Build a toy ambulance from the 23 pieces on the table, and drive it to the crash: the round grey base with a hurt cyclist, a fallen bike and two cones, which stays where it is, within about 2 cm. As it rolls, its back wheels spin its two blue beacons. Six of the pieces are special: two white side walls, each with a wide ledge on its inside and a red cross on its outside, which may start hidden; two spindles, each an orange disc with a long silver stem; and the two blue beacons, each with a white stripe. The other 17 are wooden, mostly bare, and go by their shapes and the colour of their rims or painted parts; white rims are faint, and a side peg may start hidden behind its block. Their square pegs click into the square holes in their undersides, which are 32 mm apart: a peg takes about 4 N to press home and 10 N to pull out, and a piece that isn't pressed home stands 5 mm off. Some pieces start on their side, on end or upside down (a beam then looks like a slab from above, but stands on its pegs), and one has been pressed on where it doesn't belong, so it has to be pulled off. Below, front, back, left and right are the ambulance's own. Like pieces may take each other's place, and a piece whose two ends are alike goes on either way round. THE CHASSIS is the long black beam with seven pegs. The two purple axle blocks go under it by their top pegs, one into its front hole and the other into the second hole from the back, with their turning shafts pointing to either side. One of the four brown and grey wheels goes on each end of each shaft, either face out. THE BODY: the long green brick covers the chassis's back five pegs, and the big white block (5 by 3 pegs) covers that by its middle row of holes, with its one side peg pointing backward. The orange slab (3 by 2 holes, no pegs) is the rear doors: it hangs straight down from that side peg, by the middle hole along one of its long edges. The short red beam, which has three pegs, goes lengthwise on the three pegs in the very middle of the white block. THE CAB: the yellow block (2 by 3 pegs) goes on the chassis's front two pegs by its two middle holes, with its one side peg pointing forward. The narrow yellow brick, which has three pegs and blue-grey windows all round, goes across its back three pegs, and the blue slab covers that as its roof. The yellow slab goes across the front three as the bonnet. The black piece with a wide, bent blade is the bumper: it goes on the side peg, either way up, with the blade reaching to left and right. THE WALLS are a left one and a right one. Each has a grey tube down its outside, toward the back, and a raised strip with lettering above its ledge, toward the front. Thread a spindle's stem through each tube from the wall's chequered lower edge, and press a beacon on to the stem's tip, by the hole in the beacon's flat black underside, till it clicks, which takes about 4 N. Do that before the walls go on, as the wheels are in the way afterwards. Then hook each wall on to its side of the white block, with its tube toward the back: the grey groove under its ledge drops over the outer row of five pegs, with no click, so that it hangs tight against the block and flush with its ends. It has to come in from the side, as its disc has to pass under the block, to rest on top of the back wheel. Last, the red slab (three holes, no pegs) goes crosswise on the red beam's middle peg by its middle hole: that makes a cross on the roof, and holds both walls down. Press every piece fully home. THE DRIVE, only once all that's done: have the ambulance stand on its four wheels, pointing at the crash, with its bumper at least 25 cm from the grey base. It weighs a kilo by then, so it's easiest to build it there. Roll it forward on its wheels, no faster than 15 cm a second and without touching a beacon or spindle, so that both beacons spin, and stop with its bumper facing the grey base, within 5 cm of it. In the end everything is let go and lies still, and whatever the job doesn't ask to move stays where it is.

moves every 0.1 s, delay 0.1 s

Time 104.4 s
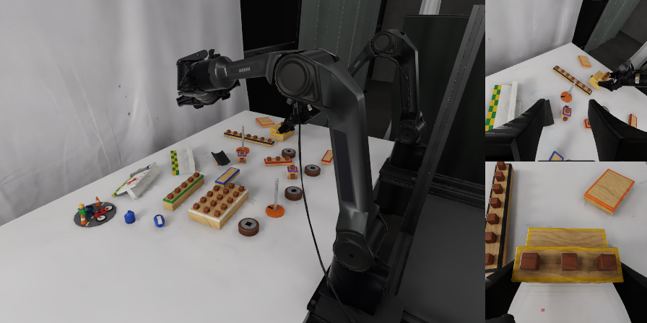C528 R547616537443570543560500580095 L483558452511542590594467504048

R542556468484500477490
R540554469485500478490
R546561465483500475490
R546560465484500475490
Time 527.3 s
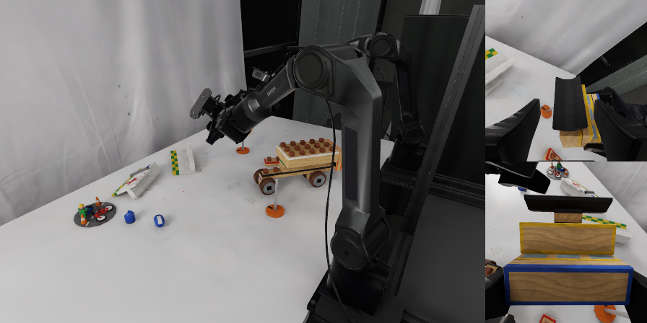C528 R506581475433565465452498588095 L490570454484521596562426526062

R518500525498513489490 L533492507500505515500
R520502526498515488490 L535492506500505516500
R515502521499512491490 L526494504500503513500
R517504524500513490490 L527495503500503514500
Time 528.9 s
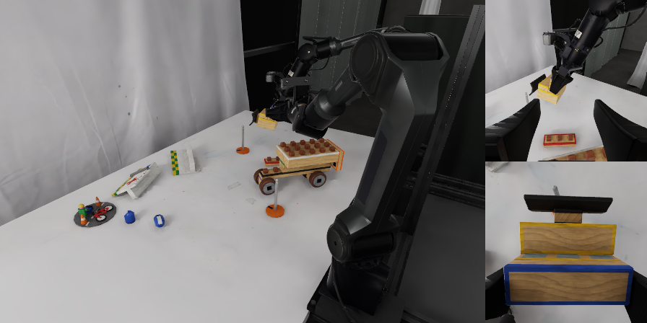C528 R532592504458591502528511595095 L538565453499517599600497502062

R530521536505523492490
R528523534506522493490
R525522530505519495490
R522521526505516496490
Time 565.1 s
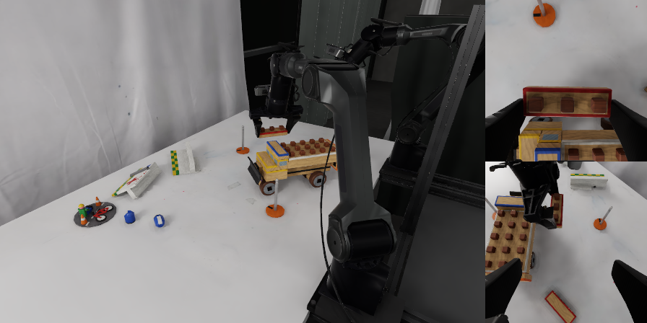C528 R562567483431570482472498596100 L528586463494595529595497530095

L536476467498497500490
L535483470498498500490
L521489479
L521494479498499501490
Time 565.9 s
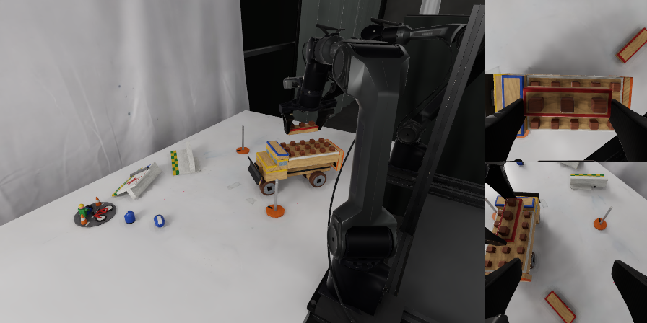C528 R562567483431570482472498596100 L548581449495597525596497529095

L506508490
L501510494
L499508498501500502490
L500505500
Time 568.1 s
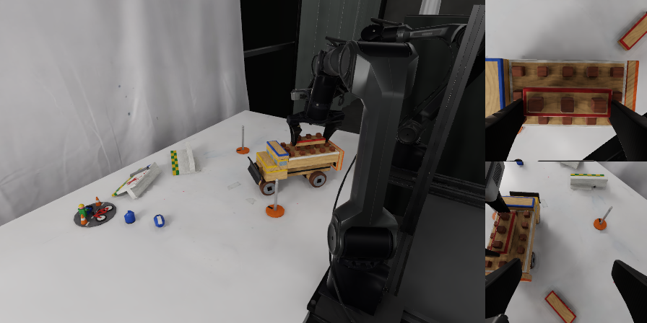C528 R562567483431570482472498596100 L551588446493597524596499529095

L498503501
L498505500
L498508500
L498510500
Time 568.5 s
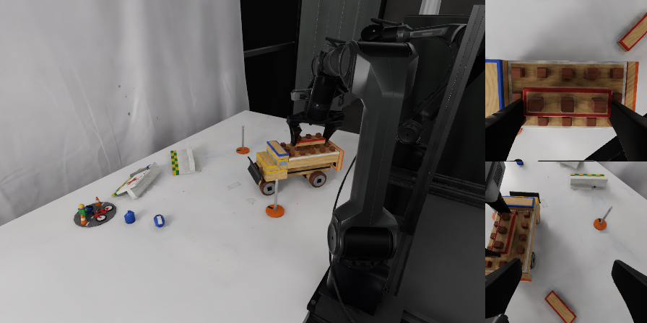C528 R562567483431570482472498596100 L551589446494597524596499529095

L498508500
L499506500
L499505500
L498504500
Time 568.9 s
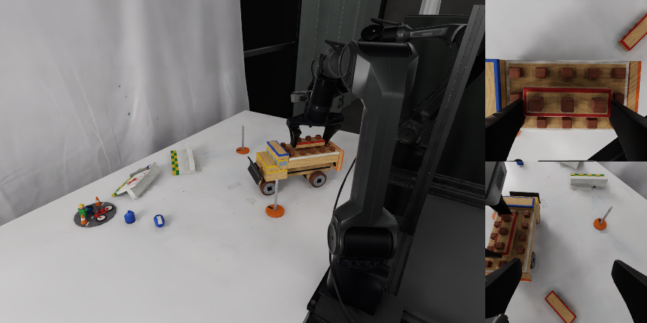C528 R562567483431570482472498596100 L551590446494597525596499528095

L498504500
L498504500
L499504500
L499504500
L499503500
L499503500
L500502500
L500502500
L500502500
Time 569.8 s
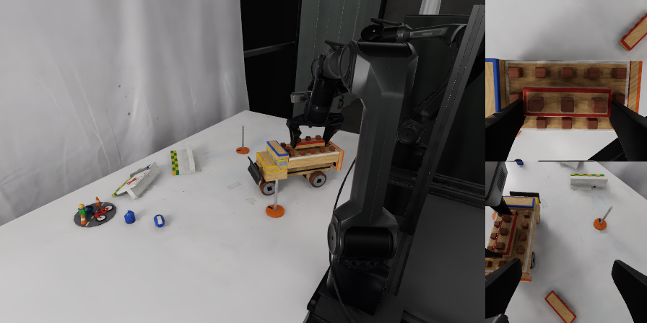C528 R562567483431570482472498596100 L551590446494597524596499529095

hold
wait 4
L500509495497500499490
L501518491495499499490
L501524487493499499490
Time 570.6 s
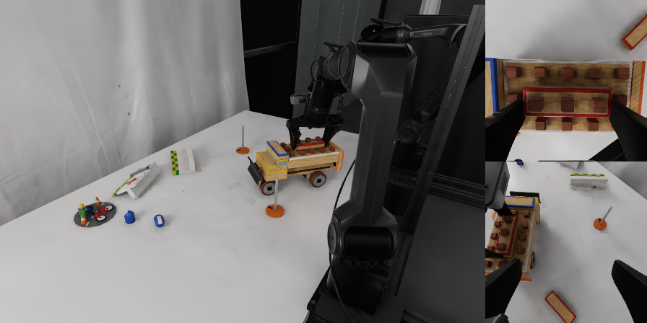C528 R562567483431570482472498596100 L551591446494597524596499529095

L500529483490499499490
L501534479487499499490
L502539474484499499490
L502544470482499499490
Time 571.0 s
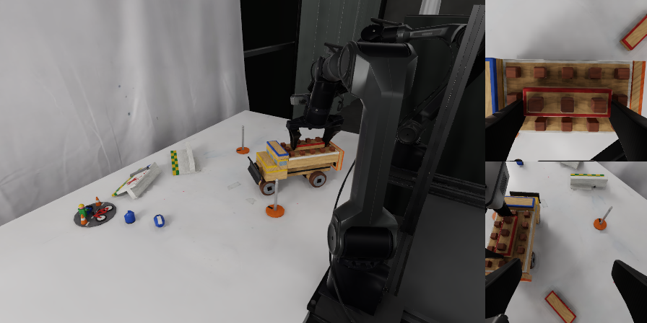C528 R562567483431570482472498596100 L551591446494597524596499529095

L502547467480499499490
L502545469480499499490
L502543469481499499490
L502541469481499499490
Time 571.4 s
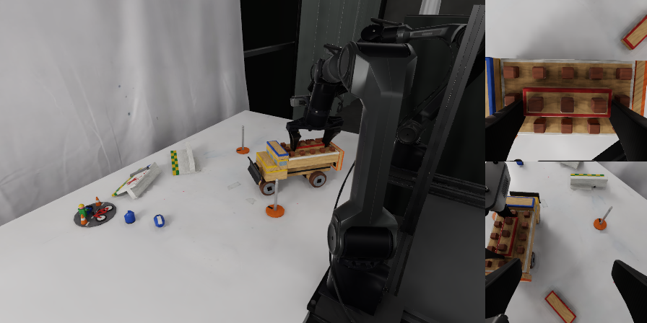C528 R562567483431570482472498596100 L551593446494597524596499529095

L502540469481499499490
L502541469481499499490
L502540469481499499490
L501526481488499499490
L500511493495500500490
L499504498498500500490
L499498502501500500490
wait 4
L499501499499500500514
L499500499499500500505
hold
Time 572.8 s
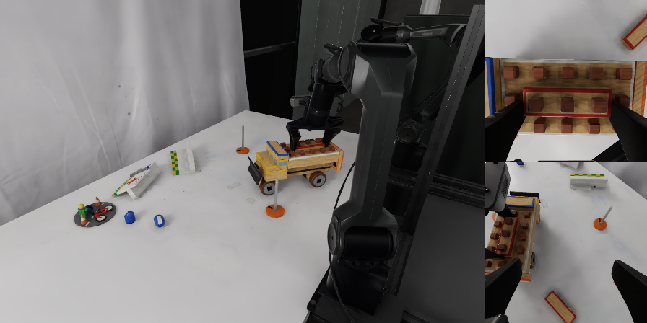C528 R562567483431570482472498596100 L551593446494597524596499529098

hold
hold
hold
L501486498
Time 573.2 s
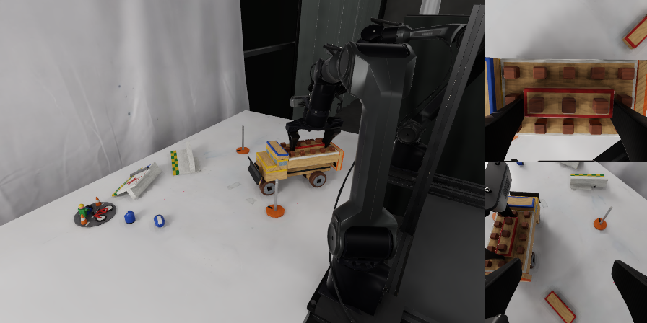C528 R562567483431570482472498596100 L551593446494597523596500529098

L502472497501500500500
L495468487502504497500
L488470476503508493500
L482482468506511491460
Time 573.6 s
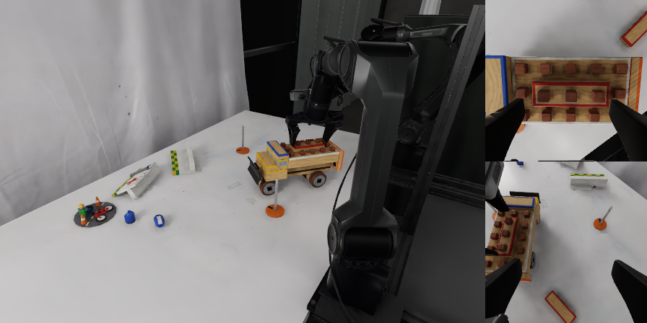C528 R562567483431570482472498596100 L548585443496597524597497526098

L481496464508512490460
L485503469509511492460
L485504473513510494461
L484503472516509496473
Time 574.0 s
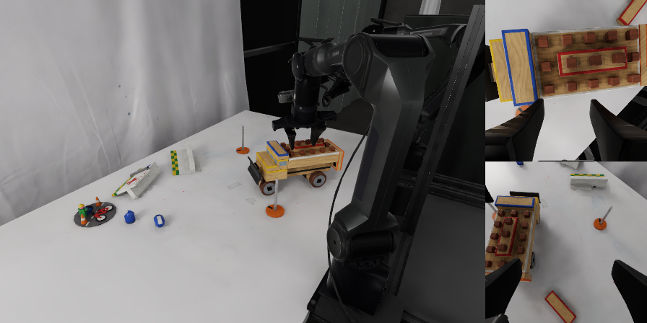C528 R562567483431570482472498596100 L542586430510595529598486514036

L484502474516507498489
L483502474518505500500
L481503473519504502500
L483503476518503502500
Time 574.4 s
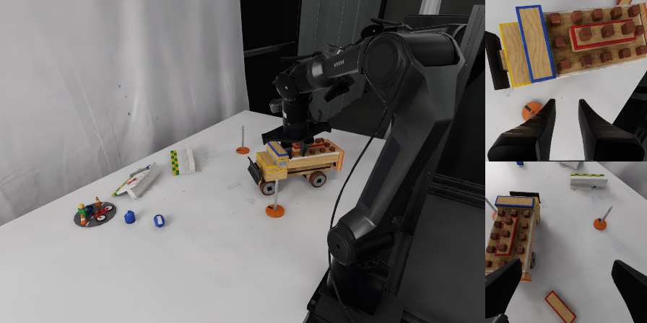C528 R562567483431570482472498596100 L537587421515590541598481505026

L482504475518501505500
L480505473519498508500
L484504479515498508500
L484505480513496510500
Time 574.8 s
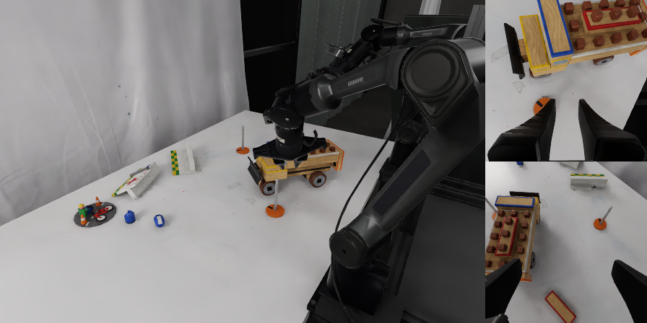C528 R562567483431570482472498596100 L530590410512580558599485500026

L484506481512494510500
L484508480511494510500
L489505487507495508500
L494507495505497505500
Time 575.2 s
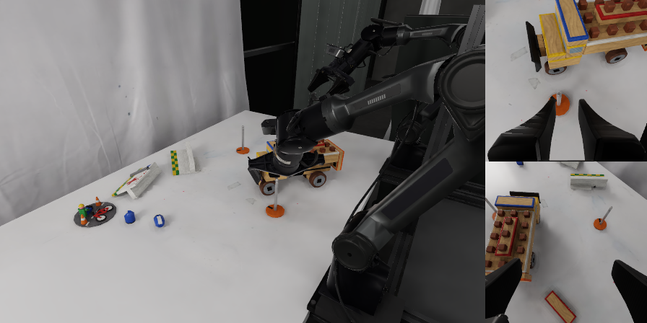C528 R562567483431570482472498596100 L526592404502574567600494503026

L497510500503497503500
L498512502502498502500
L498513502
L499513501500498501500
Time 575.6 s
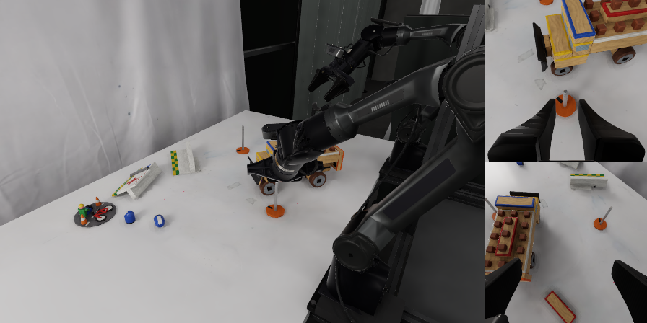C528 R562567483431570482472498596100 L525594405498572569600498506026

L501513501
L502513501
L502513501
L502510500
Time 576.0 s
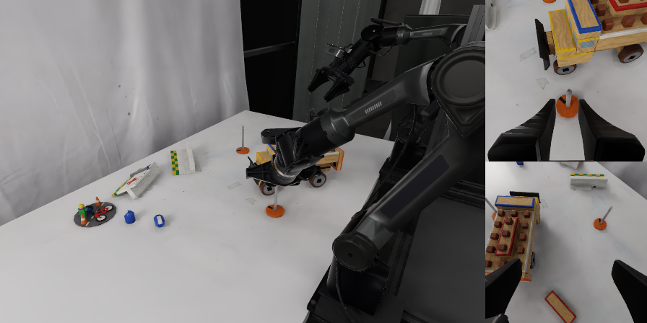C528 R562567483431570482472498596100 L524597405497572570600499506026

L502508500
L502505499
L503505499
L503505499
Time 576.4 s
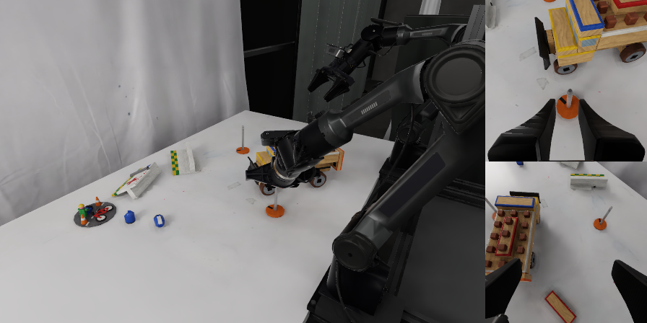C528 R562567483431570482472498596100 L524598406496571570600499506026

L503505499
L502504499
L501502499
hold
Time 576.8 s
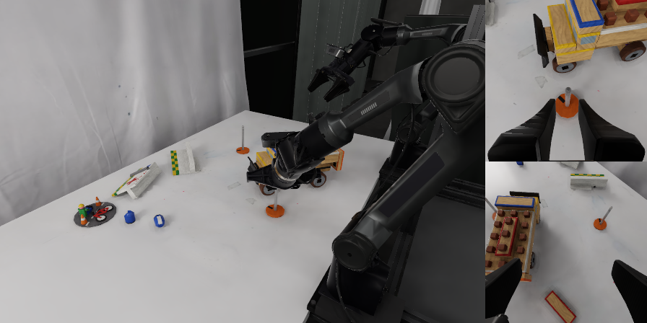C528 R562567483431570482472498596100 L525599405497572569600498507026

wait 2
L500505501495498501500
L500510503490497502500
L498512504486495503500
L495511505484494504500
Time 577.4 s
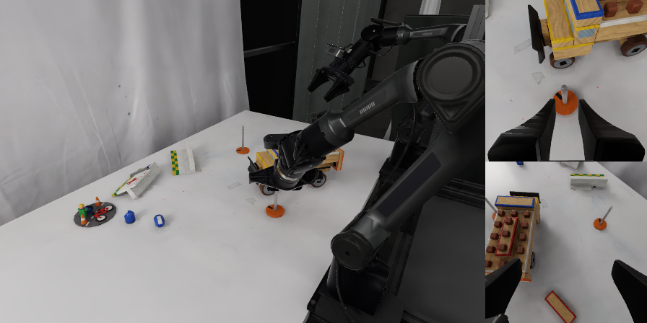C528 R562567483431570482472498596100 L526602406495578562600500508026

L494510507494492508500
L494508509503492509500
L492506505506493510500
L493505503504493508500
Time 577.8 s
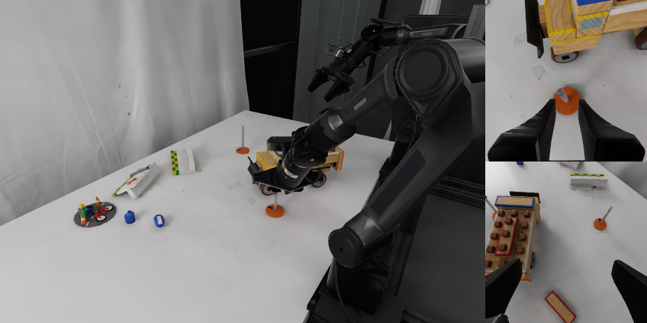C528 R562567483431570482472498596100 L526606408487580559599506513026

L494502501502495505500
L496501501501497503500
hold
hold
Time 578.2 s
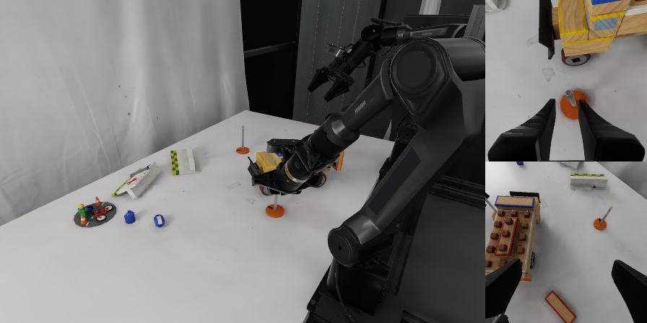C528 R562567483431570482472498596100 L524606408479578559597512519026

hold
hold
L499503502501503497500
L499503502501503497500
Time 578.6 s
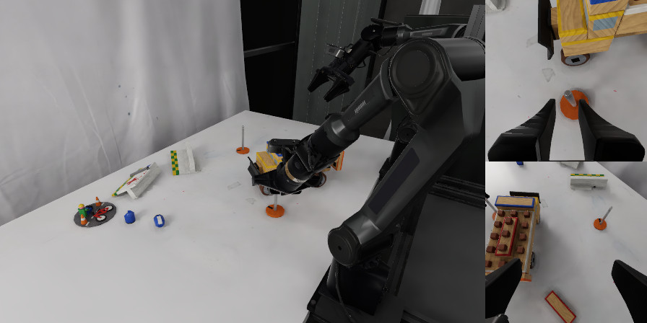C528 R562567483431570482472498596100 L524607408479578559598512519026

L500501503502503497500
L501498504502501498500
L500497503
L500497503
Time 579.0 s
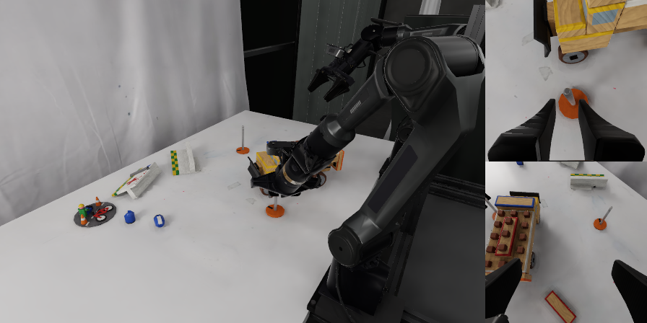C528 R562567483431570482472498596100 L524608408482579559598510517026

L500497503
L500497503
L500498503
L500498502
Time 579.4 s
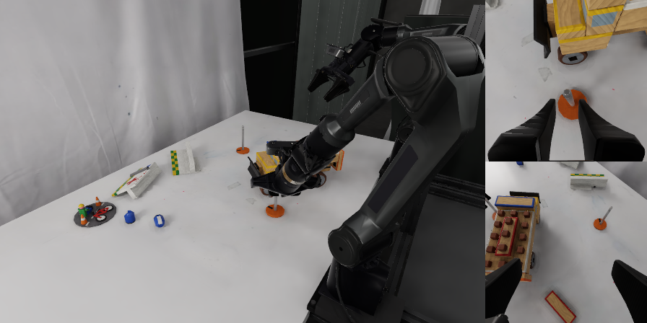C528 R562567483431570482472498596100 L524608408483578560598509517026

hold
hold
L501503504500501497500
L501503503
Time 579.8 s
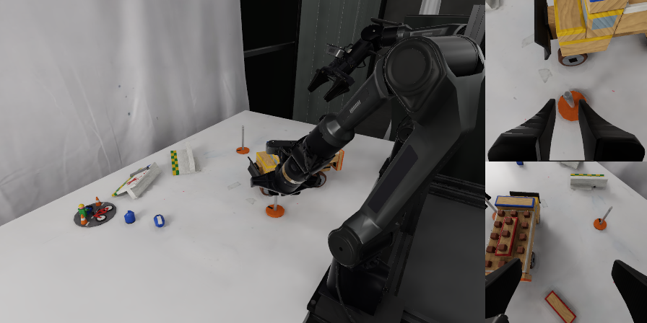C528 R562567483431570482472498596100 L524608409483578560598508517026

L501502502
hold
hold
hold
